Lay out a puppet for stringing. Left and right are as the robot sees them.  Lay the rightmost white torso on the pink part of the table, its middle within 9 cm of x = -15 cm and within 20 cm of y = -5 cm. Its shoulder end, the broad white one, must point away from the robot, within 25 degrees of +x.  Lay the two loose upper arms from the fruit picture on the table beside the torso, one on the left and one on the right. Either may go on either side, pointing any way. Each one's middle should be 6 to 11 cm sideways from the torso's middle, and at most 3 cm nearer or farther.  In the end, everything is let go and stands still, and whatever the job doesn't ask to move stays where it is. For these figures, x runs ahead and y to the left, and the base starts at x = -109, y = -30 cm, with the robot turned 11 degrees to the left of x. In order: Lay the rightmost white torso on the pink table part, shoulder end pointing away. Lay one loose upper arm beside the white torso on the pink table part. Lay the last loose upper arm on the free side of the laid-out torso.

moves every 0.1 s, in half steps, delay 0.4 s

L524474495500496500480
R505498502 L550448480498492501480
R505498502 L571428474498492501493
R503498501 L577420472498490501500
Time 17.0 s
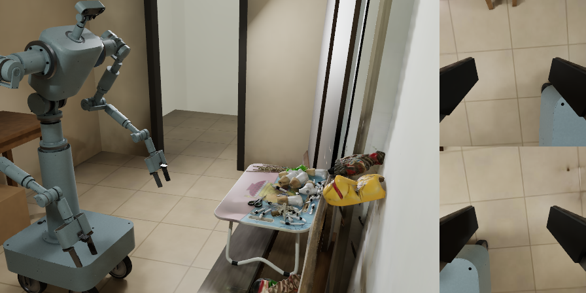C520 R360766633533594489462502408088e256662666 L417767826532594487463500407088e319656869 E500544

L583418469497490499500
L581418470498490501500
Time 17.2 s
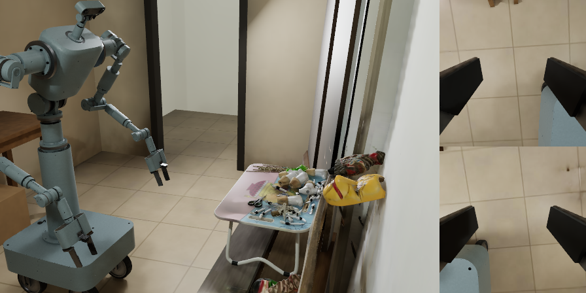C520 R360766633533594489462502408088e256662666 L420762826531594489466501406070e321657868 E500544

L583416469498490501500
L584416469497490499500
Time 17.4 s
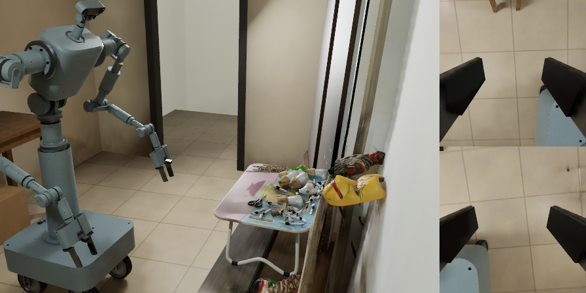C520 R360766633533594489462502408088e256662666 L428754824530595491469501405070e326659866 E500544

L583418469497490499500
L583418469497490499500
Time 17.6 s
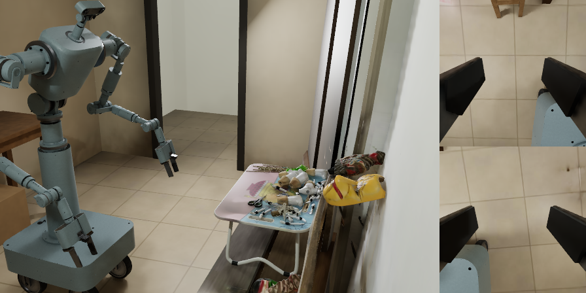C520 R360766633533594489462502408088e256662666 L435746823530595492472501404070e332662864 E500544

L583416471498490501500
L581416472498492501500
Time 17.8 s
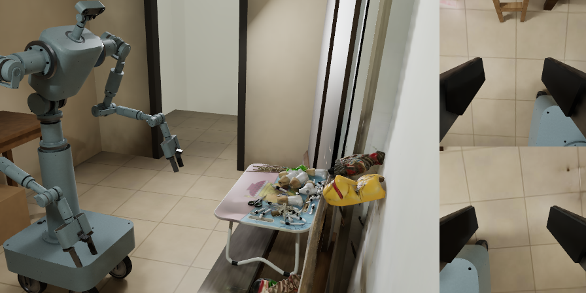C520 R360766633533594489462502408088e256662666 L443737821530595494475501403070e340664861 E500544

L583414469497492499500
L583416469497490499500
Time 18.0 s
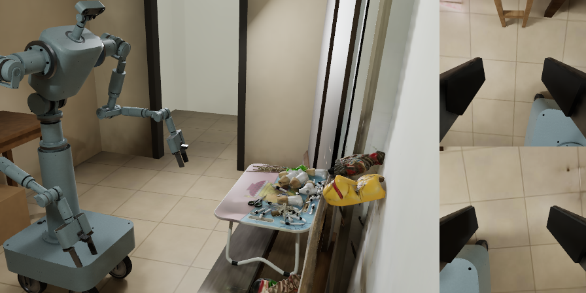C520 R360765633533594489462502408088e256662666 L451729819529595495479502402070e348666857 E500544

L583416469496490500500
L583414469496490501500
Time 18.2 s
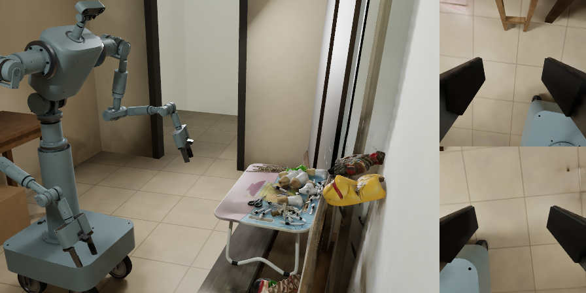C520 R360765633533594489462502408088e256662666 L457723818529596496482502402070e356666854 E500544

L583414469498490501500
L583414470497492499500
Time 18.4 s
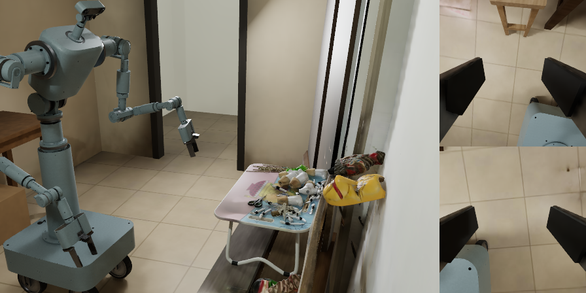C520 R360765633533594489462502408088e256662666 L465714816529596497485502401070e366666850 E500544

L581414470498492501500
L581414470498492501500e597452447
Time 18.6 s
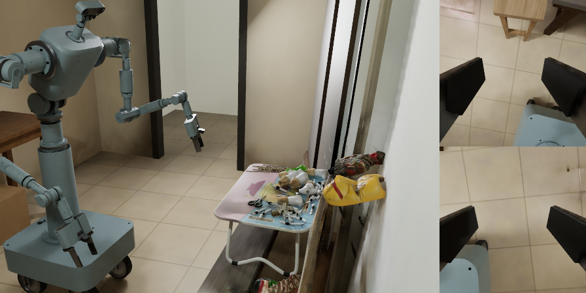C520 R360765633533594489462502408088e256662666 L473706815528596498489501401070e376665845 E500544

L574420471497492499500e586452451
L567428474497492499500
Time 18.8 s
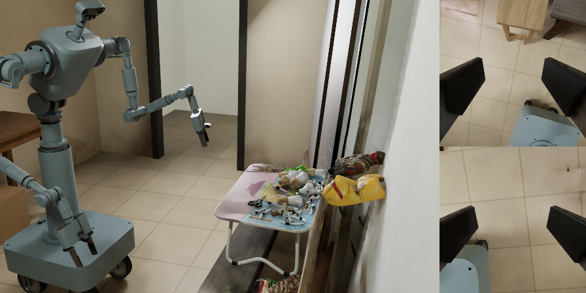C520 R360765633533594489462502408088e256662666 L481698813527596499493501400070e387662841 E500544

L538458481
L514484486
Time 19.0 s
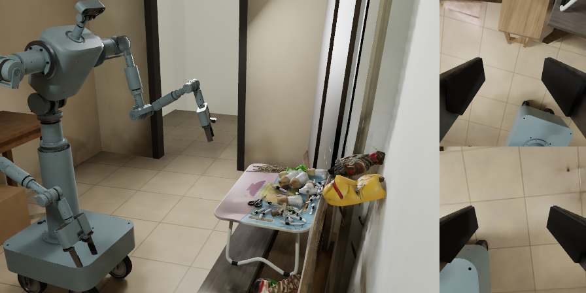C520 R360765633533594489462502408088e256662666 L490687811526597501498501400070e399657835 E500544

L502498488
L502498488
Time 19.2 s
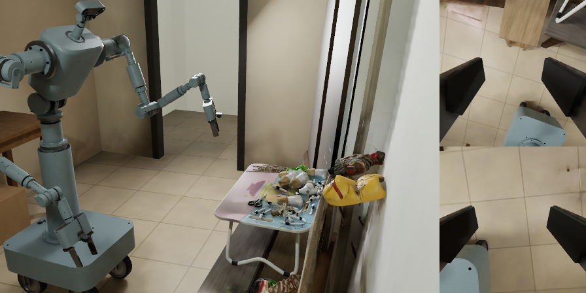C520 R360765633533594489462502408088e256662666 L497680809526597501501501400070e406653832 E500544

L500498489
L500498489
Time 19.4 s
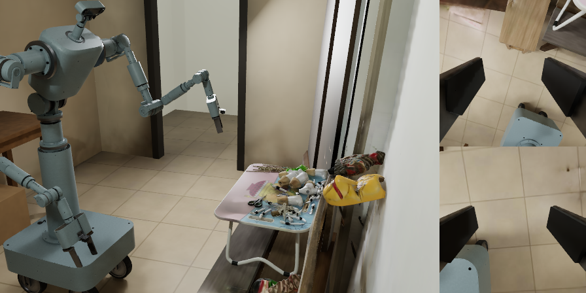C520 R360765632533594489462502408088e256662666 L499678808527596501501501400070e409651831 E500544

L502498493
hold
hold
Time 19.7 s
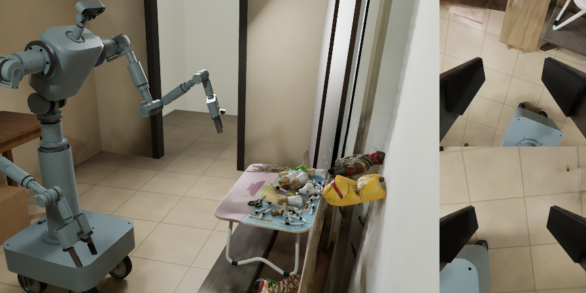C520 R360765632533594489462502408088e256662666 L499678808526596501501501400070e409651830 E500544

hold
B505501495
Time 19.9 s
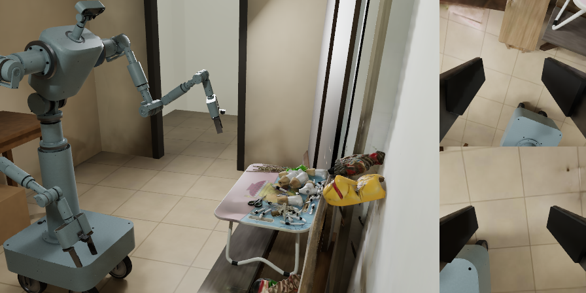C520 R360765632533594489462502408088e256662666 L499679808526596501501501400070e409651830 E500544

B509502490
B514503486
B518504485
B519505484
B519505483
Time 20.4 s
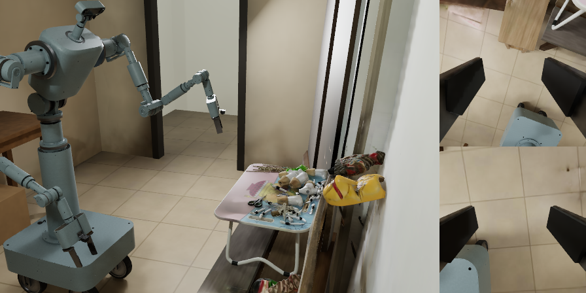C520 R360765632533594489462502408088e256662666 L499678807526596501501501400070e410651829 E500544

B519505483
B519505483
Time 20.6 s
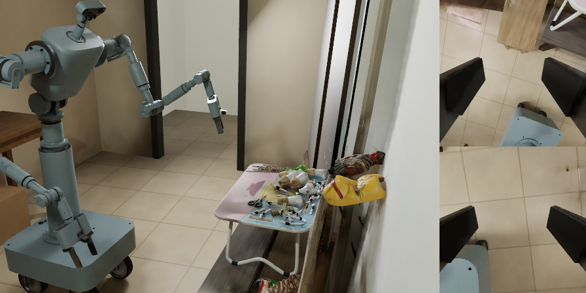C520 R361765631533594488460502408088e257662666 L501678804526597500500501400070e412651828 E500544

B519505483
B519506483
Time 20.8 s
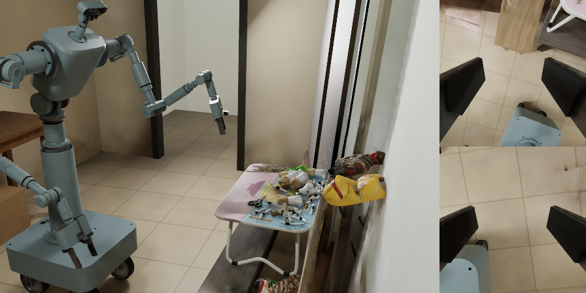C520 R361765630532594488459502409088e257662667 L504678801526596500498501400070e415651826 E500544

B519506484
B519506483
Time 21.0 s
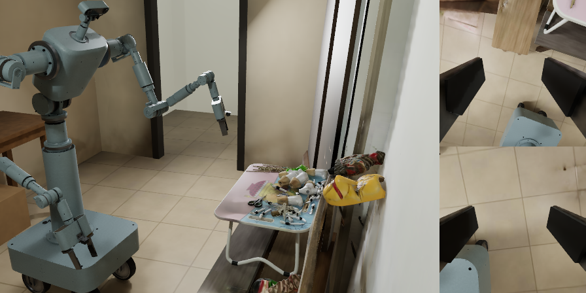C520 R361765628532594487457502410088e258662667 L507678796526596500496501400070e419651823 E500544

B519505484
B519505483
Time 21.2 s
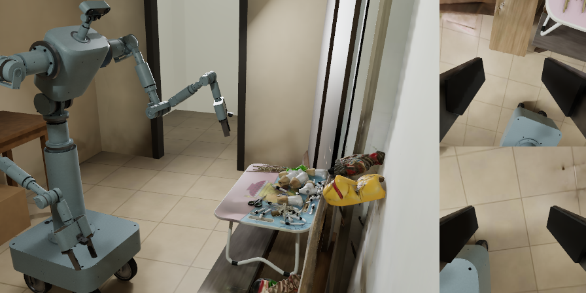C520 R361765627532594487456502410088e259662667 L510678792526596499495501400070e422651821 E500544

B519505483
B519505483
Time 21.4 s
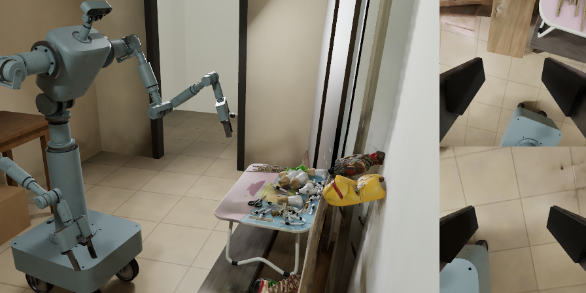C520 R361765625532594486455502411088e260662667 L513678789526596499493500400070e426651818 E500544

B519506483
B519506483
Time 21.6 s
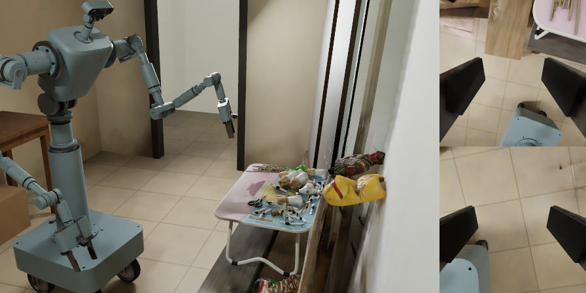C520 R362765624531594486453502412088e261662667 L516678785526596498492500400070e429651816 E500544

B519506483
B519505483
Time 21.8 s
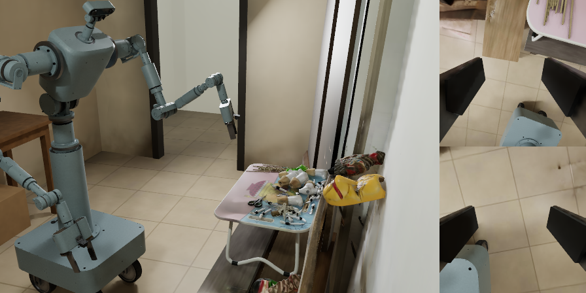C520 R362765622531594485452502412088e262662667 L518678781526596498490500400070e432651813 E500544

B519505483
B519505483
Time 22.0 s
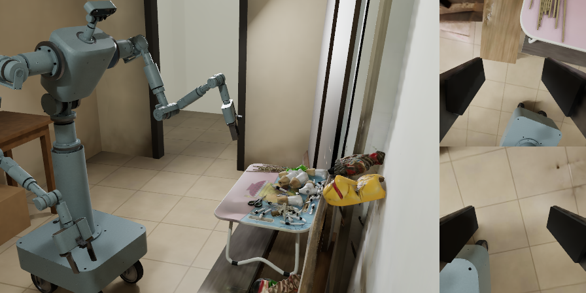C520 R362765621531594485451502413088e262662668 L520678778526596498489500401070e434651811 E500544

B519505483
B519505484
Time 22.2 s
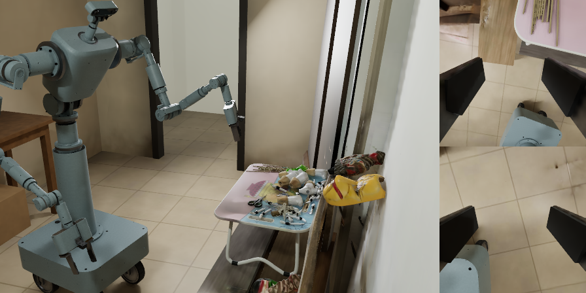C520 R362765620531594484449502414088e263662668 L523678774526596497487500401070e438651809 E500544

B519506484
B519506484
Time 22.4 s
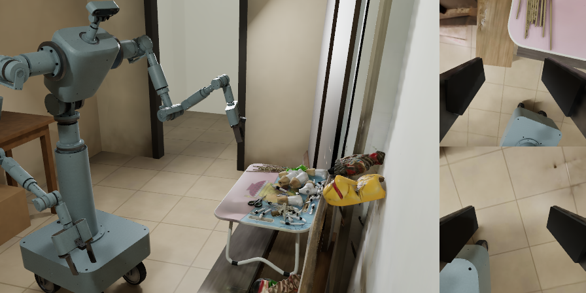C520 R362765618530594484448502415088e264662668 L526678769526596497485500401070e441651805 E500544

B519506483
B519505483
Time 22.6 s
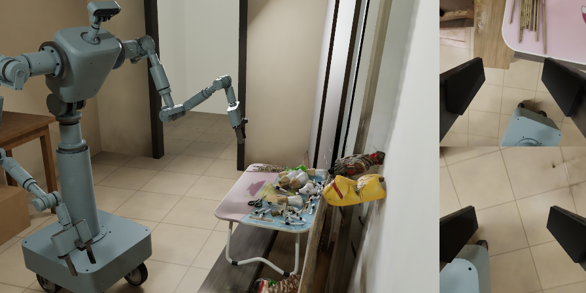C520 R362765616530594483446502416088e265662668 L529678765526596496484500401070e444651803 E500544

B518505483
B518505483
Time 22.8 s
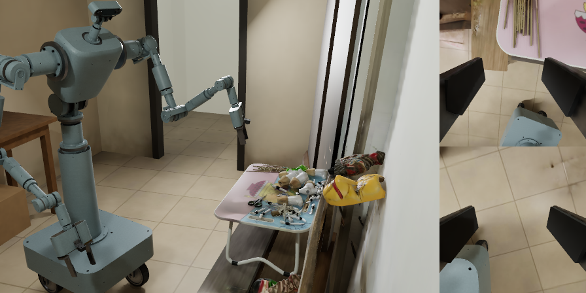C520 R362765615530594483445502416088e266662668 L530678762526596496483500402070e447651800 E500544

B518505483
B519505483
